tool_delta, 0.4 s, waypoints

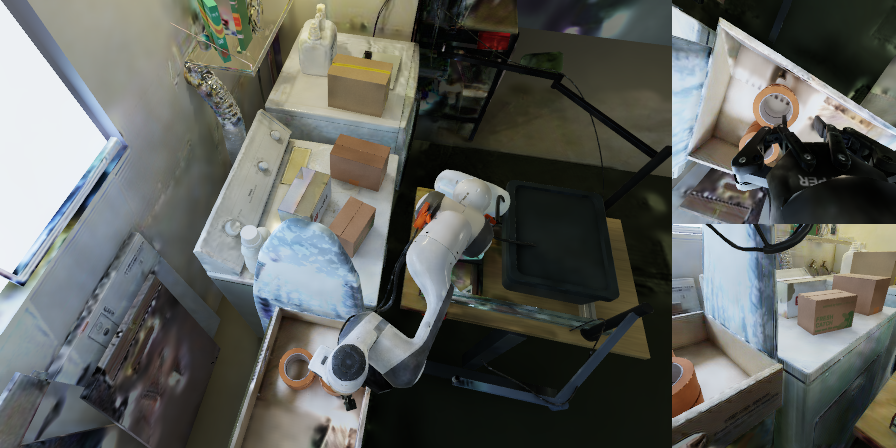R 13 1094 137, -2 100 0, 26 0 -97, 52. Camera 1257, -1 85 52, 100 1 0

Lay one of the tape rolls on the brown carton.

R499500577500499500496
